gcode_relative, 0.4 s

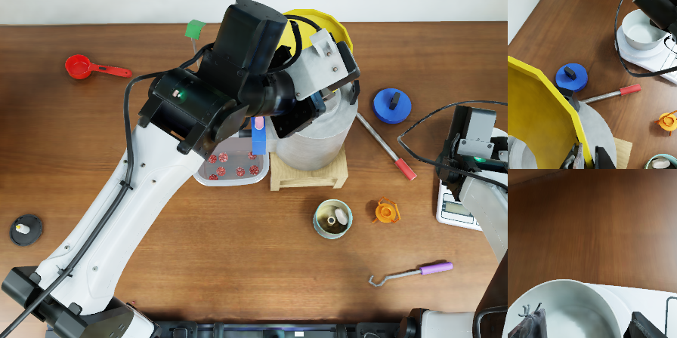R 311 -440 153, 19 -84 -51, -95 -2 -31, 32. L 336 -60 376, 34 -73 -59, -93 -36 -9, 7. Camera 30 33 898, 35 1 -94, 1 -100 -1

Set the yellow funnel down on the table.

T1 G91 G1 X0.0 Y0.0 Z0.0 A0.0 B0.0 C0.0 S32.4
T2 G91 G1 X13.2 Y46.4 Z1.2 A-0.9 B-0.2 C5.5 S0.0
